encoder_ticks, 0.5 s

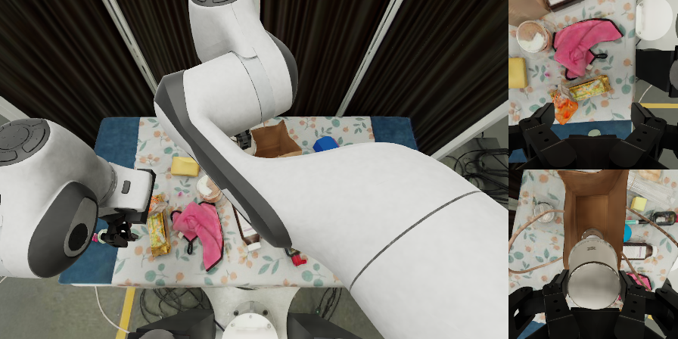R joints 16 5 14 -105 -2 109 56, 513 35 341, 0 -1 -100, -94 -33 0, 53. L joints -1 -41 0 -155 0 113 45, 325 247 298, -2 0 -100, -100 0 2, 85. Camera 198 -21 880, 39 3 -92, 4 -100 -1
2225,2106,2206,858,2030,3293,2682,53,2040,1583,2049,290,2051,3331,2554,85

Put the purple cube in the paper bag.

2225,2106,2206,858,2030,3293,2682,70,2040,1583,2049,290,2051,3331,2554,85
